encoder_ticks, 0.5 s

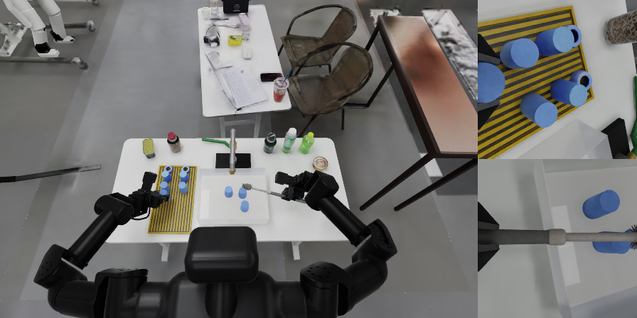R joints -36 -55 53 -97 -4 37 62, 448 -265 105, 6 35 -94, 98 -18 0, 15. L joints -13 60 -30 -102 64 45 3, 459 307 86, 51 -30 -80, -38 -92 10, 37. Camera -7 -29 1252, 49 -1 -87, -1 -100 1
1642,1421,2648,944,2005,2466,2754,15,1906,2732,1704,887,2781,2555,2083,37

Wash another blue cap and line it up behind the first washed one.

1642,1421,2648,944,2005,2466,2754,0,1927,2704,1690,929,2697,2528,2058,22
